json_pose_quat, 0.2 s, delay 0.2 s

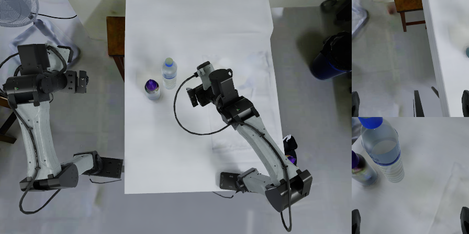R 330 -71 240, 56 44 -71, 61 -79 0, 97. L 271 357 318, 47 0 -88, 0 -100 0, 98. Camera 2 0 1081, 23 0 -97, 11 -99 2
{"right": {"position": [0.330, -0.071, 0.240], "rotation": [0.126, -0.874, -0.298, -0.363], "gripper": 0.097}, "left": {"position": [0.271, 0.357, 0.318], "rotation": [0.002, -0.970, 0.001, -0.241], "gripper": 0.098}}

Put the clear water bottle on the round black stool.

{"right": {"position": [0.354, -0.003, 0.236], "rotation": [0.165, -0.836, -0.348, -0.391]}}
